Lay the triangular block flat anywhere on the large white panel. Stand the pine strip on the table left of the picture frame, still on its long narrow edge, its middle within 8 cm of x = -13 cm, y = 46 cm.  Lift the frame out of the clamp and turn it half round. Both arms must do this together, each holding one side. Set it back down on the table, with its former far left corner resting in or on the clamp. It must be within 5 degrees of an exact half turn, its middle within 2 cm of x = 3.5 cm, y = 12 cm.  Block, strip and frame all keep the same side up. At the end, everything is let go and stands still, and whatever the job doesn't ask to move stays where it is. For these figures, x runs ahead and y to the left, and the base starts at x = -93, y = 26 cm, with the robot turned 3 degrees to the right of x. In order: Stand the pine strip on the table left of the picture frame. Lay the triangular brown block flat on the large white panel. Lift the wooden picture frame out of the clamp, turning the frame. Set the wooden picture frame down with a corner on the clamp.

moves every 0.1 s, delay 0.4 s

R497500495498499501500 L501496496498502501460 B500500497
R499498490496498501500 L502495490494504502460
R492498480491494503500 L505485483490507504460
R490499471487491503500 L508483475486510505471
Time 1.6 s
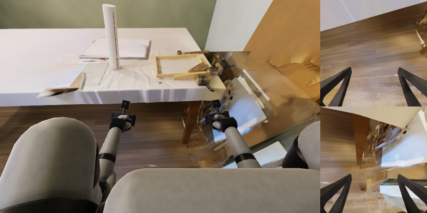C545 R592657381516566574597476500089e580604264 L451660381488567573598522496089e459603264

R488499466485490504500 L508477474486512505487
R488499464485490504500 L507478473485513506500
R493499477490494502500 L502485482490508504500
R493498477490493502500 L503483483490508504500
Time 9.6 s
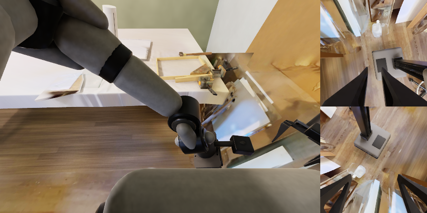C546 R604601297457586473449501586089e613508244 L545606290550586492484501401026e460505295

B520499505
B520499505
B520499505
B520499504
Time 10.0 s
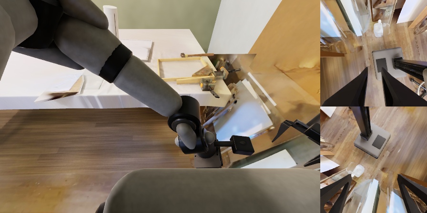C545 R604605295457586474450501586089e613513243 L546611289550586492483501401026e460510295

B520499504
B519499505
B519499505
B519499505
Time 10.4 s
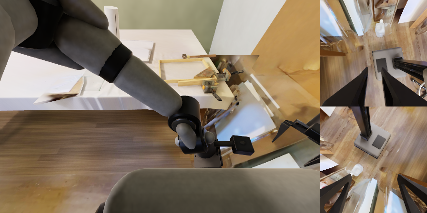C545 R603600297457586474449501586089e612507245 L545606291550586492484501401026e459504296

B520499504
B520499504
B520500504
B520500505
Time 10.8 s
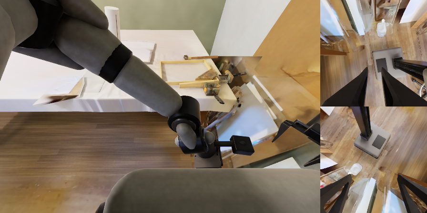C546 R600601294457586474450501587089e609508242 L542606289550586492482501402026e456505295

B520500505
B520500505
B520500505
B519500504
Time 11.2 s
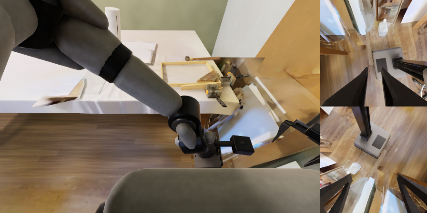C546 R604602298457586473448501586089e613510246 L545608291550586493485501401026e460507296

B519500504
B519501504
B519501505
B520501505
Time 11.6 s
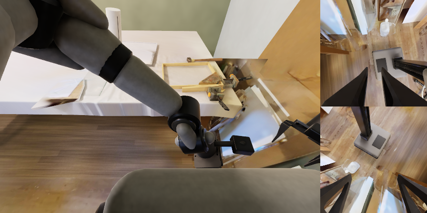C545 R604601298457586474450501586089e613508246 L545606292550586492483501401026e460505298

B520500505
B520500505
B520500504
B520501504
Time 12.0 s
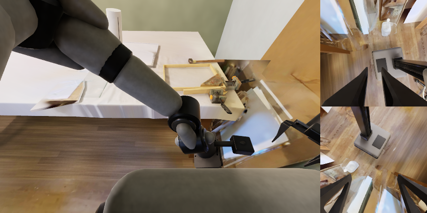C546 R603600296457586473449501586089e612508244 L544606290550586493484501401026e459505295

B520501504
B520501505
B520501505
B519500505
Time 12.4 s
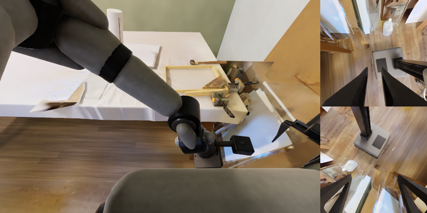C545 R601599296457586474449501586089e610507244 L543605290550586492484501401026e457503296

B519500505
B519500505
B520501504
B520501504
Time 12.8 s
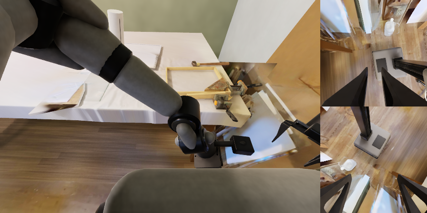C546 R601602298457586474449501586089e610510245 L543608291550586492484501401026e457507296

B520501504
B520500505
B520500505
B520500505
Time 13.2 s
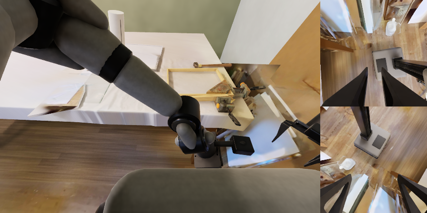C545 R603601297457586474449501586089e612509245 L544607291550586492484501401026e459506296

B520501505
B520501504
B519501504
B519500504
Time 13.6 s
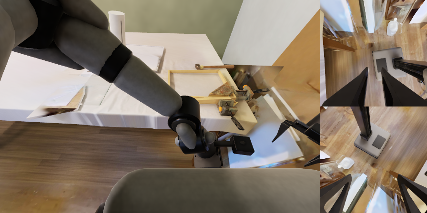C545 R602602292457586474449501586089e611509240 L544608286550586492484501401026e458506292

B519500505
B520500505
B520501505
B520501505
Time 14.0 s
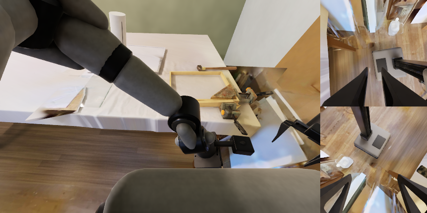C545 R603601299457586474449501586089e612509247 L544607293550586492483501401026e459505299

B520501504
B520500504
B520500504
B520500505
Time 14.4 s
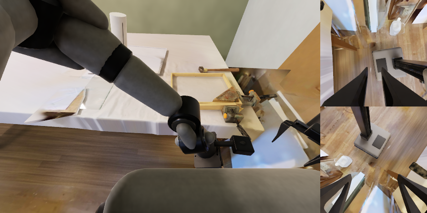C545 R605600297457586474449501586089e614507245 L546605291550586492483501401026e461504297

B520500505
B519501505
B519501505
B519501505
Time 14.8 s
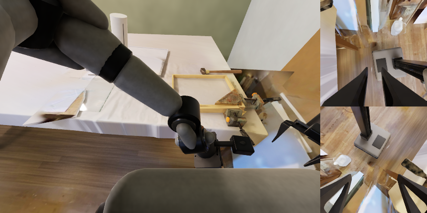C546 R608602298457586473449501586089e617510246 L549608292550586493484501401026e464506296

B520500504
B520500504
B520500504
B520500505
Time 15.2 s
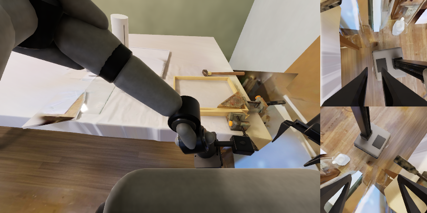C545 R606597300457586473449501586089e616505248 L548603294550586492484501401026e462502299

B520501505
B520501505
B520501505
B520500505
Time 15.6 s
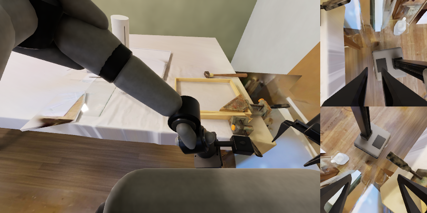C546 R604601298457586473449501586089e613509246 L545607292550586493484501401026e460506297

B520500504
B520500504
B520500504
B519501505
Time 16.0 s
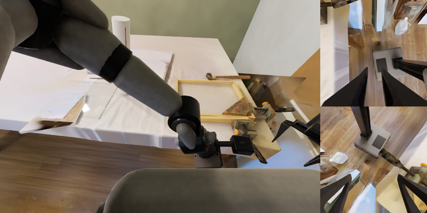C545 R603599296457586474449501586089e612507244 L545605290550586492483501401026e459504296

B519501505
B519501505
B520500505
B520500505
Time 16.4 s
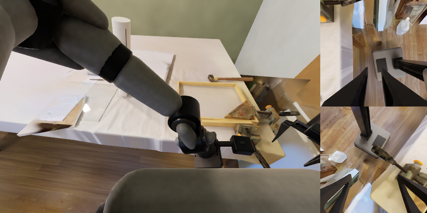C546 R604604299457586474450501586089e613511246 L546609293550586492483501401026e460508299

B520500504
B520500504
B520500504
B520500504
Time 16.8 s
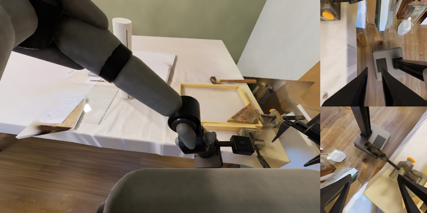C546 R603601297457586474450501586089e611509245 L544607292550586492483501401026e459505297

B520501505
B520501505
B520501505
B520500505
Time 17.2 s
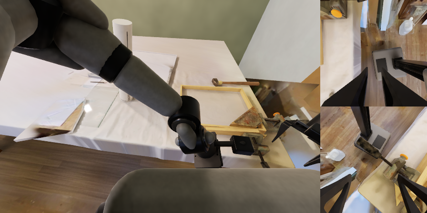C545 R605598299457586474449501586089e614505247 L546603293550586492484501401026e460502298

B520500504
B519500504
B519500505
B519500505
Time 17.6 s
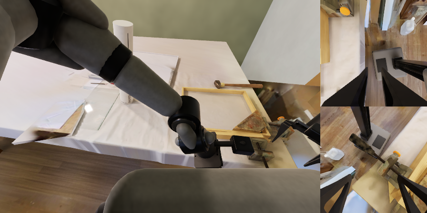C545 R604598297457586473449501586089e613506245 L545604291550586493484501401026e460502296

B520500505
B520501505
B520501504
B515501503
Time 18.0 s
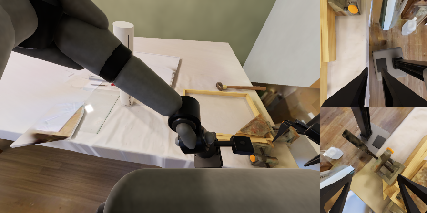C546 R606599299457586473449501586089e616506247 L548605292550586492484501401026e462503297

B510500501
B505500501
hold
hold
